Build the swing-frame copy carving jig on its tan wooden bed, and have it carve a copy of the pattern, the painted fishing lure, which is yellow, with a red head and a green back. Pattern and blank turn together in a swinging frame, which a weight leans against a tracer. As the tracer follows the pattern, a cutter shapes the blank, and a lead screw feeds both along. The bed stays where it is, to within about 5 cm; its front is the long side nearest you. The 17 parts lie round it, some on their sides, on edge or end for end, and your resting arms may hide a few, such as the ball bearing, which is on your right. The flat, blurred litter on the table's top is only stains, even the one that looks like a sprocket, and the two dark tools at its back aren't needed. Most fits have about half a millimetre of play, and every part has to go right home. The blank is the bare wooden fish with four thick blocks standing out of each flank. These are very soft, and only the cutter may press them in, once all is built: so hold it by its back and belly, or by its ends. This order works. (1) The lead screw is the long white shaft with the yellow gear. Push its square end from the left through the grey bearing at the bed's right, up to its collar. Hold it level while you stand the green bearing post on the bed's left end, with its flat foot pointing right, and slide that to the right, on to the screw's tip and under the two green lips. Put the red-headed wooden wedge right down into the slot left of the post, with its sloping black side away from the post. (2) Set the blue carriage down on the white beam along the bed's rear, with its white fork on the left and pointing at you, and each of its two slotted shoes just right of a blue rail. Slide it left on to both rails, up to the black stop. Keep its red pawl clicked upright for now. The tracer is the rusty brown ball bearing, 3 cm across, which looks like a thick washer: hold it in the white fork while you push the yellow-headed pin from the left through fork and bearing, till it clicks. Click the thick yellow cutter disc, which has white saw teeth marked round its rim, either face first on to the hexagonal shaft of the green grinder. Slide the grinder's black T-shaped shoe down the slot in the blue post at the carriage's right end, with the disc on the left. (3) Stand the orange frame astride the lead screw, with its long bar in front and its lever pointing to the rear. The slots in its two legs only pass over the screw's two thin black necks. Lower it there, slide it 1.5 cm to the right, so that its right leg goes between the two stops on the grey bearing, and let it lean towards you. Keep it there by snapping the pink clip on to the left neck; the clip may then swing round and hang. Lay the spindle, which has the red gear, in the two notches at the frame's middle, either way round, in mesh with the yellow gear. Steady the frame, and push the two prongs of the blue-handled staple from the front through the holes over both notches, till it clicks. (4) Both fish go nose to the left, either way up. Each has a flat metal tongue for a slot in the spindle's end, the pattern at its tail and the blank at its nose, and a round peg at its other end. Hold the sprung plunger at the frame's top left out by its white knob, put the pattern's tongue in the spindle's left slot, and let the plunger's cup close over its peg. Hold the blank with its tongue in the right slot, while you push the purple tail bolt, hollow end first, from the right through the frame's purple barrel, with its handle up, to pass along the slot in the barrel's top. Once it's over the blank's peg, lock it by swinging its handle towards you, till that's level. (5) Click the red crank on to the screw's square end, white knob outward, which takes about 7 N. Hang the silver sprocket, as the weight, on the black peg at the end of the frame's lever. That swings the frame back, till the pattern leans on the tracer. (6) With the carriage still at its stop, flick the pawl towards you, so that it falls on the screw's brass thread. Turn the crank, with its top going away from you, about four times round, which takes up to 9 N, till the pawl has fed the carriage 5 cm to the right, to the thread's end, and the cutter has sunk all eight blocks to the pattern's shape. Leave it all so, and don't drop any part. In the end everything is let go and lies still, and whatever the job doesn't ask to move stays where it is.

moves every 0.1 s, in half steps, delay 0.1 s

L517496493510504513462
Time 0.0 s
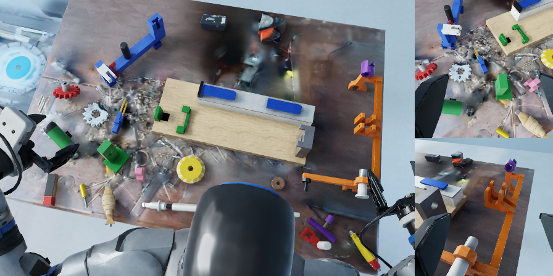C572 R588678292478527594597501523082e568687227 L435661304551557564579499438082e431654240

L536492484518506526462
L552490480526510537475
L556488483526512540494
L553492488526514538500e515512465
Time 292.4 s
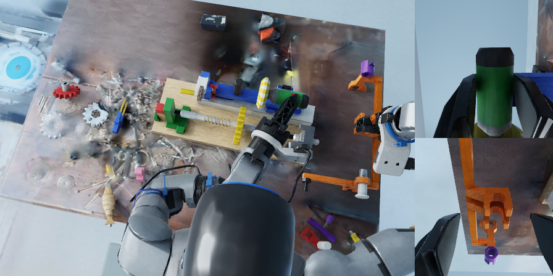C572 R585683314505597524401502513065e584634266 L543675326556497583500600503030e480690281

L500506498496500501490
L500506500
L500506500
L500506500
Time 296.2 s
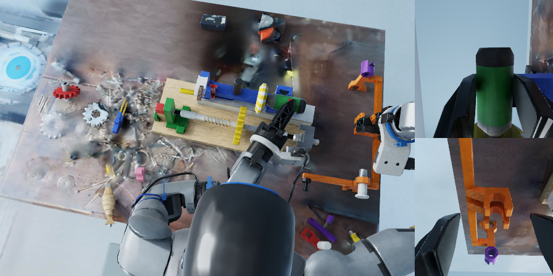C572 R585683314505597524401502513065e584634266 L543681326555496583501600504030e479692278

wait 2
L498498500500500500514
L498492500504500499511
L498490500504500497508
L498486500506500497500
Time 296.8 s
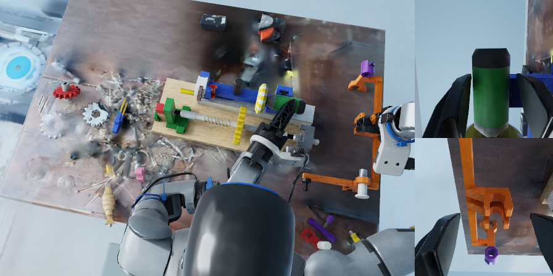C572 R585683314505597524401502513065e584634266 L544682326556498583500600502041e479692278

L498486500506500497500
L498488500506498497500
L498488500506498497500
L498488500506500499500
L498488500
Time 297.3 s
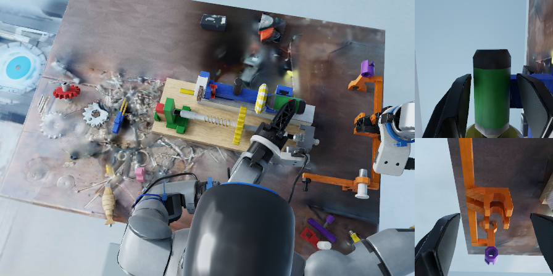C572 R585683314505597524401502513065e584634266 L544682326556498583501600503041e479692278

L498488500
L498486500
L498486500
L500486498
L500486498506500497500
L498486500506500497500
L500486498506500497500
L500486498506500497500
L500486500506500497500
L500486498506500497500
L500486498506500497500
L500486498506500497500
L500486498506500497500
L500486498
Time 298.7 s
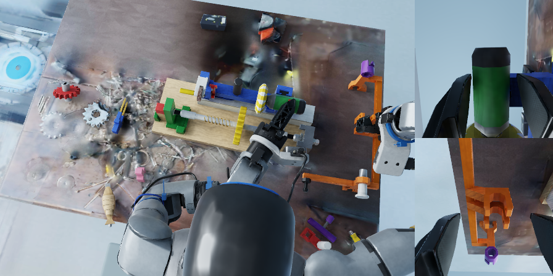C572 R585683314505597524401502513065e584634266 L543682326555498583500600503041e479692278

L500488498
L502492500
L502496500
hold
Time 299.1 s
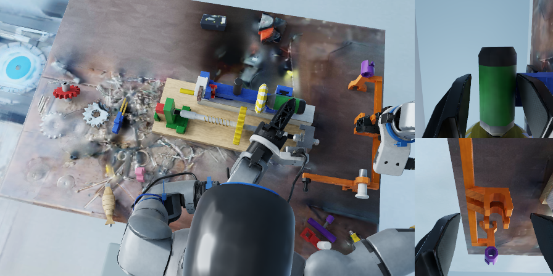C572 R585683314505597524401502513065e584635266 L543681326555495583501600505041e479692278

hold
hold
R497524509502502500500 L484502476498502500500
R493548519504504501500 L468504452
R493556523506502501500 L471498442493516493500
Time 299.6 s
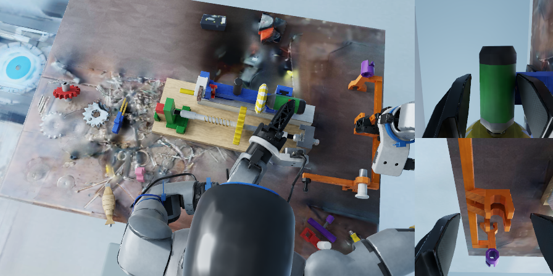C572 R585686314505597524401502514065e584635266 L542681324556496583501600504041e477692277

R496546525 L482492446488528490500
R500522516504500499460 L496492458484540488500
R500506510504500499460 L503492465484544486500
R503498506502502500467 L500492474482544491500
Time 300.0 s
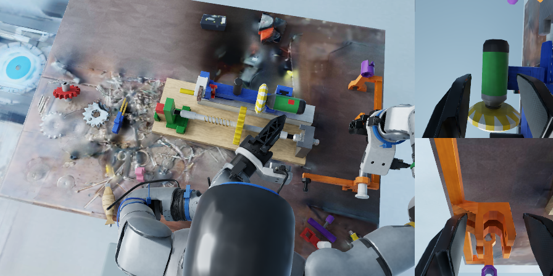C572 R584693317505597525401502514043e584639267 L538680316567497574506600498041e467692276

R497498505502500502484 L496494476481546497500
R496500503502500502485 L486496476483544505500
R496500503502500502485 L482494476483544511500
R496500503 L476494477482540517500
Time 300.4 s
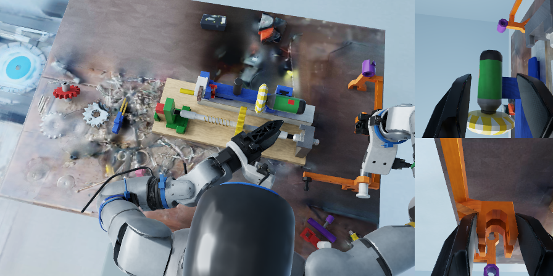C572 R584693317506596526401502515034e584639267 L536680312584505554503599487041e456685278

R496500503 L471496480481536521500
R496500503 L463502481478530526500
R496500503 L459504484476526530500
R496500503 L455504487474522530500
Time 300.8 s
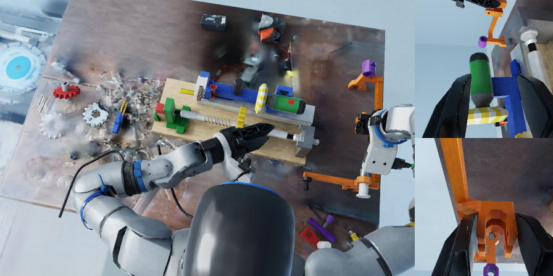C572 R584693317506596526401502515034e584639267 L530681309591522535485596478041e446675280

R496500503 L452504489472518531500
R496500503 L448508492468512531500
R496500503 L446506494466510531500e481464493
R496500503 L445506494464506530500e485470492
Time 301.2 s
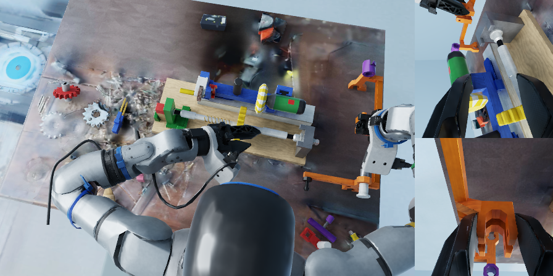C572 R585693317506596526401502515033e584639267 L522682307587544520463587467041e441665280

R496500503 L441504497464504528500
R496500503 L437508498462500526500
R496500503 L439506497459498522500
R496500503 L437506498458494519500
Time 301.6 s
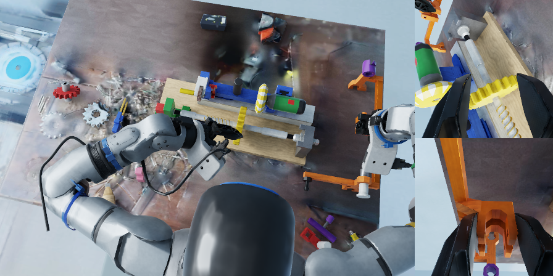C572 R585693317506596526401502515033e584639267 L513685305578562505447570451041e439660279

R496500503 L435504498456490515500
R496500503 L433504498455488513500
R496500503 L433504496455486509500
R496500503 L433504496457482507500
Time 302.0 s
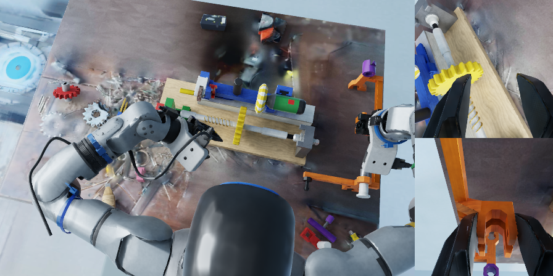C572 R585693317506596526401502515033e584639267 L503687303571570490442549435041e437656276

R496500503 L431504496458480504500
R496500503 L429502497460474500500
R496500503 L427504497461470498500
R496500503 L424504495465466495500
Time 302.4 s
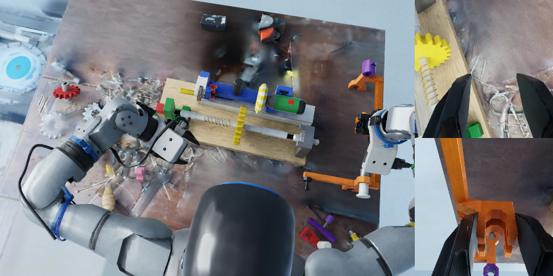C572 R585693317506596526401502515033e584639267 L491690301569569479449527418041e435653272

R496500503 L422502496469464493500
R496500503 L418502496475462494500
R496500503 L419502498481460493500
R496500503 L444496505491470495500
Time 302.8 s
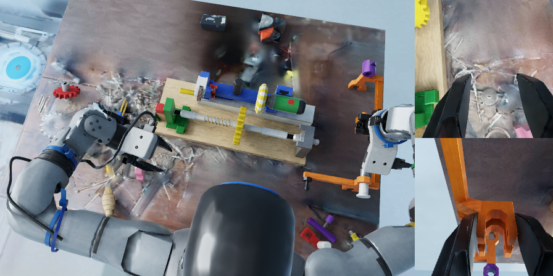C572 R585693317506596526401502515033e584639267 L477693298574564479466509406041e433647267

R496500503 L446498506496470499500
R496500503 L444500505498470502500
R496500503 L435504500497468505500
R496500503 L454500505501476504500
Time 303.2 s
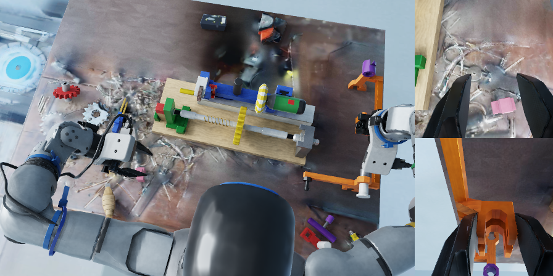C572 R585693317506596526401502515033e584639267 L469695296577562488482503402041e434642266

R496500503 L460500506501480506500
R496500503 L462500506500484510500
R496500503 L460500504498484512500
R496500503 L464500505500486510500
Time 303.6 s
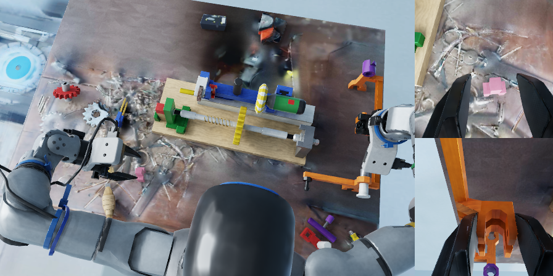C572 R585693317506596526401502515033e584639267 L463695295577564493491501400041e434640265

R496500503 L468500505500488510500
R496500503 L471500507500488510500
R496500503 L471500507500490510500
R496500503 L473500506501490508500
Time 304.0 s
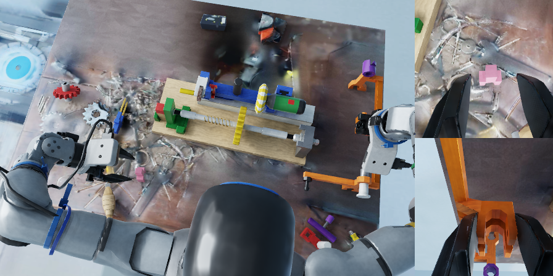C572 R585693317506596526401502515033e584639267 L461696294575566495495499400041e435638265

R496500503 L473498506501490508500
R496500503 L475498506501490508500
R496500503 L477496508501492508500
R496500503 L481496507501494508500
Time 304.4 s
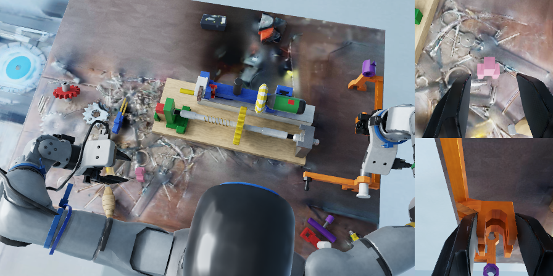C572 R585693317506596526401502515033e584639267 L459697294574567497498498400041e435638265

R496500503 L483496509503494506500
R496500503 L483496509501494506500
R496500503 L485496508501494506500
R496500503 L485496508501494506500
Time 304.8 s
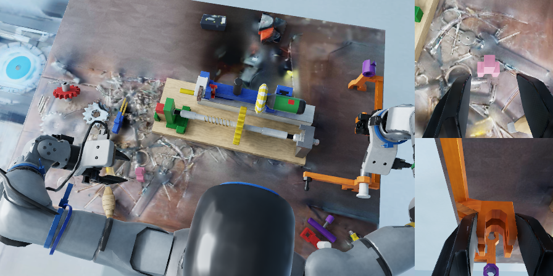C572 R585693317506596526401502515033e584639267 L458697294573568497498498400041e435638265

R494500503 L485496508503496506500
R496500503 L485496508503496506500
R494500503 L485496508503496506500
R496500503 L485496508503496506500
R494500503 L485496506503496506500
R496500503 L485496506501496506500
R496500503 L485496506501496506500
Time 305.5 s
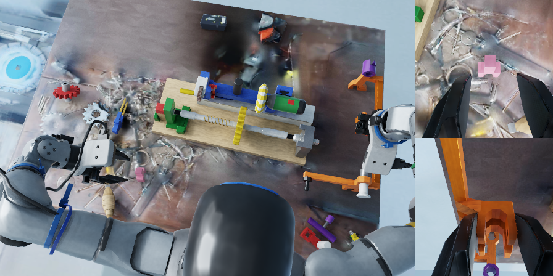C572 R585693317506596526401503515033e584639267 L458697294574568498498498400041e435638265

R496500503 L485496506501496506500
R496500503 L485496508501496506500
R496500503 L485496508501496506500
R496500503 L485496508503496506500
R496500503 L485496510503496506500
R496500503 L485496510503496506500
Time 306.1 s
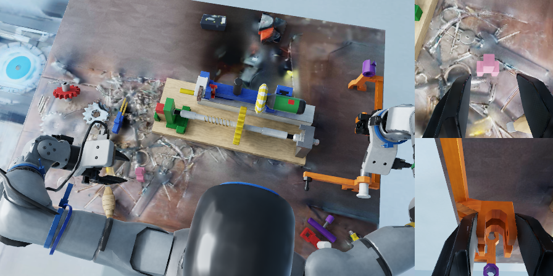C572 R585693317506596526401503515033e584639267 L458697294573568497498498400041e435638265

R496500503 L485496508503496506500
R496500503 L487496508503496506500
R496500503 L487496508503496506500
R494500503 L487496508503496506500
R494500503 L487496508503496506500
R494500503 L487496506501496504500
R496500503 L485494506501496506500
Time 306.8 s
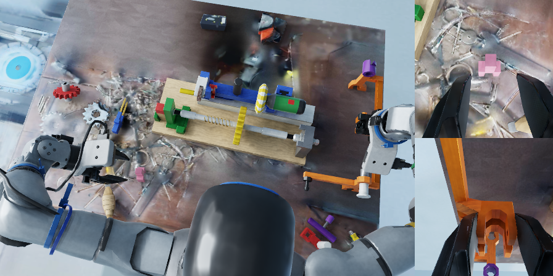C572 R585693317506596526401503515033e584639267 L458697294573568498499498400041e435638265

R496500503 L485494506501496506500
R496500503 L485496508503496506500
R496500503 L487496508503496504500
R496500503 L487496508503496504500
R494472501 L487496508501496504500
R492442501503502504490 L485496508501496506500
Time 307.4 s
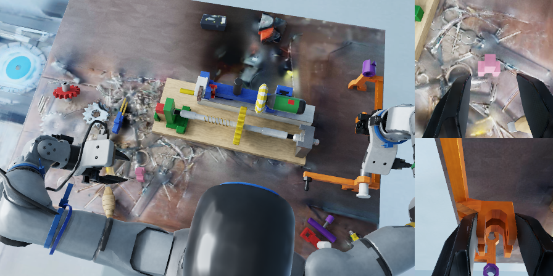C572 R584693317506596526401502515033e584639267 L458697294573568497498498400041e435638265

R475434496510510515490 L485496508503494506500
R468442491517522522490 L485494510503494506500
R450460487521526531490 L487494508503496506500
R432468492520526535490 L487494508503496504500
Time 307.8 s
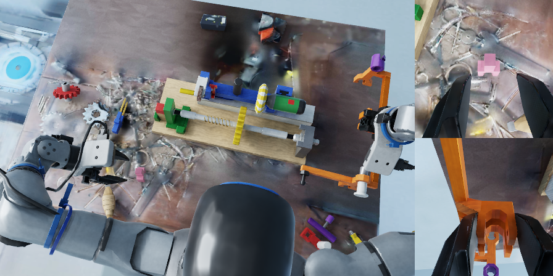C572 R582684315501595531403494523033e586636263 L458697294573568498499498400041e435638265

R433476488514528536490 L487496508503496504500
R435478488511532535490 L485496508503496506500
R436478481503534534490 L485496508501496506500
R438480475499536531490 L485496508501496506500
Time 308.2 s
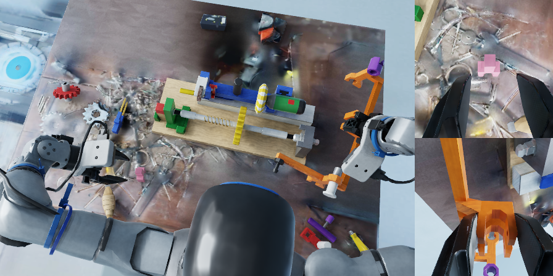C572 R572681313490591539411474538033e588634254 L458697294573568498498498400041e435638265

R436478467490538528490 L485496508501496506500
R437478461485540522490 L487494510503496506500
R437478457480540515490 L487494510503496506500
R438478455477540508490 L487494510503496506500
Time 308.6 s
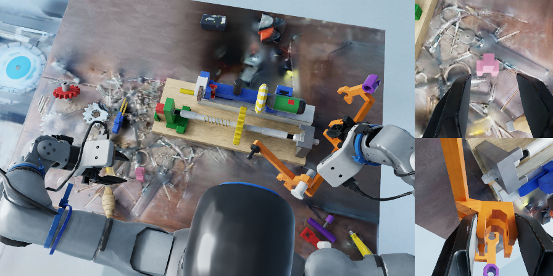C572 R561678307486592536427466559033e588632251 L458697294573568497499497400041e435638265

R440484454475538498490 L487494510503496504500
R442490454474536492490 L487494508503496506500
R449502457475536484490 L487494510505496505500
R457512460476536477490 L487494510505496505500
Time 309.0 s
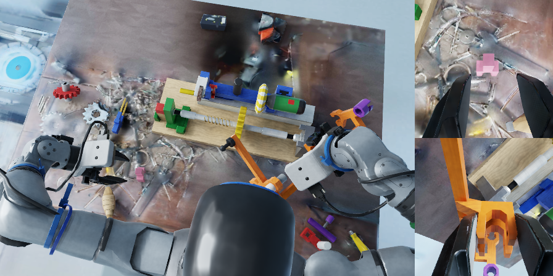C572 R550676300494597525440477577033e586630256 L458697294573568497499497400041e435638265

R465524469480534473490 L487496508503496504500
R478532475484532472490 L485496506501496504500
R487528484488526477490 L485496506501496506500
R495524491493520481490 L485496508503496506500
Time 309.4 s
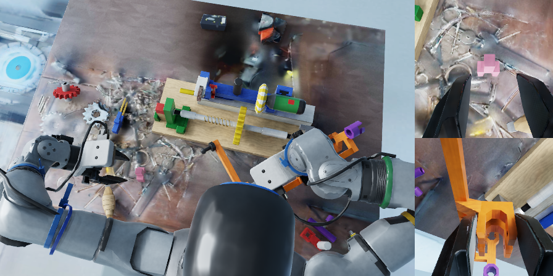C572 R542680294511599512450495587033e577629272 L458697294573568497498498400041e435638265

R495520497496514484490 L487496508503496506500
R496518499498510486490e458488527 L487496508503496506500
R496514501498510488490e464486518 L487496508501496506500
R498514498498508488490 L487496506501496504500
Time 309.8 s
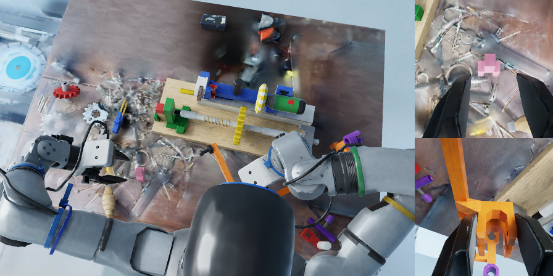C572 R540684293521597508456502590033e569629279 L458697294573568498499498400041e435638265

R498516498497508490490 L487496506501496506500
R496512501499506492490 L487494508503496504500
R496510503499506492490 L487494508503496504500
R498506502501504494490 L487494508503496506500
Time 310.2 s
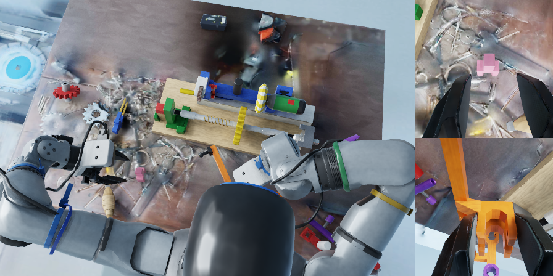C572 R539687292527596505459507591033e564629282 L458697294573568497499498400041e435638265

L485496510503496506500
L485496508503496506500
L485496508503496506500
L485496508503496506500
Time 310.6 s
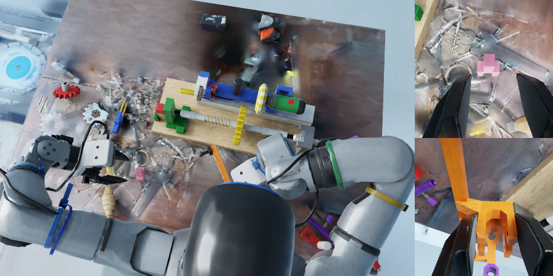C572 R539687292529596504461507592033e563629283 L458697294573568498499498400041e435638265

L485496508503496506500
L485496508503496506500
L485496508503496506500
L485496508503496506500
L485496508501496506500
L489496506
L493498505
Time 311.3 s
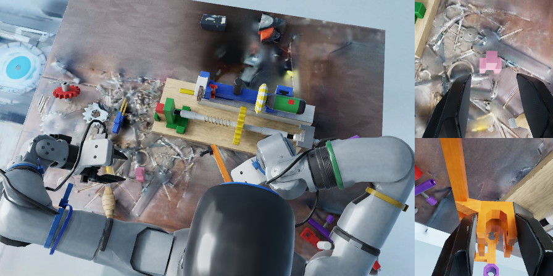C572 R539687292529596505461507592033e562629283 L457697295572569499499499400041e435637265

L494498503
L494498503
L496498503
L496498503
L496498503
L496498503
L496498503
L496498503
L496498503
L496498503
L496498503
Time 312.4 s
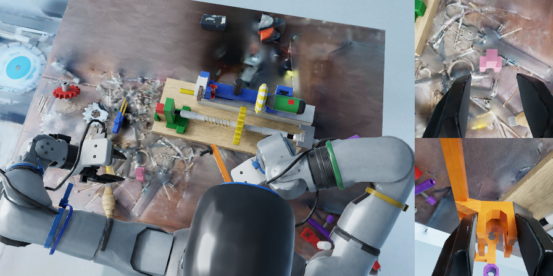C572 R539687293529596505461507592033e562629283 L457697295572569499500498400041e435637265

L498498502
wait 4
R500506500
R500512500
R500512500
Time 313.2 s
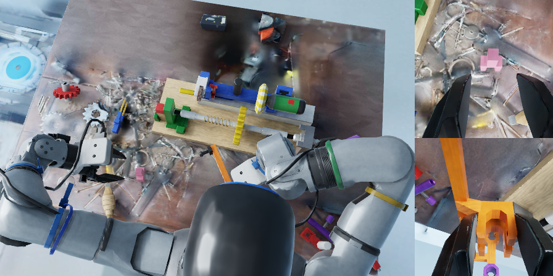C572 R539688293529596505461507592033e562629283 L457696295572570499500498400041e435637265

R502514500500502502490
R502516500
R502514498
R502514498
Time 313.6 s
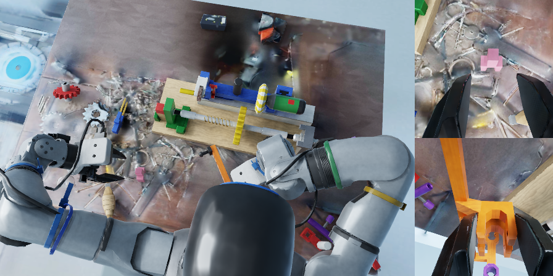C572 R539690293528596505461506592033e562631284 L457696295572570499500498400041e435637265

R502516498
R502514498e498500500
R502514498e500500500
R503516493496500501490
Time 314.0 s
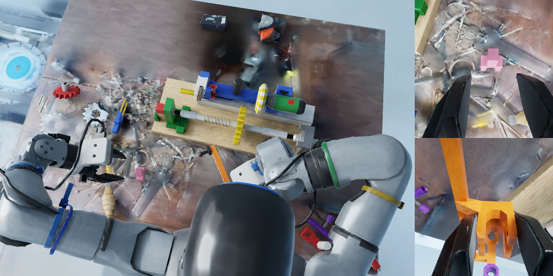C572 R539692293528596507461505592033e562633284 L457696295572570499500498400041e435637265

R501514494
R501510496
R500500500500500500490
hold
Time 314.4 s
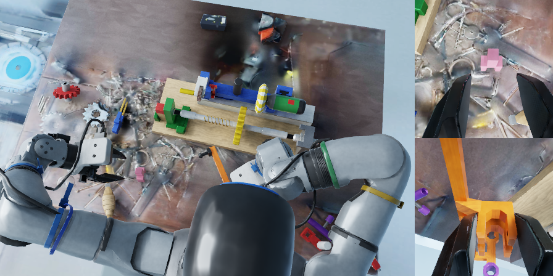C572 R539693293528596506461506592033e562633284 L457696295572570499500498400041e435637265

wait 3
R502504498
R502508498
R500508498
R500508498
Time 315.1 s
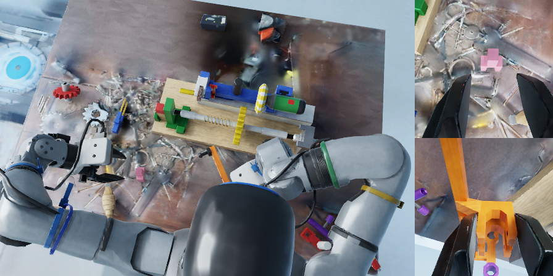C572 R539693293528596506460505592033e562633284 L457696295572570499500498400041e435637265

R500500500
hold
R500498500
hold
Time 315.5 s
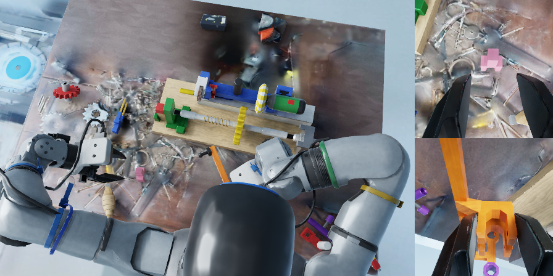C572 R539693293528596506461505592033e562633284 L457696295572570499500498400041e435637265

hold
hold
hold
R502500498502500500526
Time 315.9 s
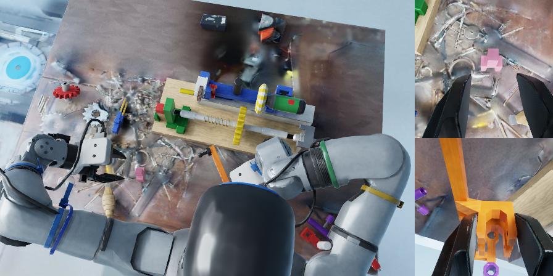C572 R539693293528596506460505592033e562633284 L457696295572570499500498400041e435637265

R500500498502500500526
R500500498500500500519
hold
hold
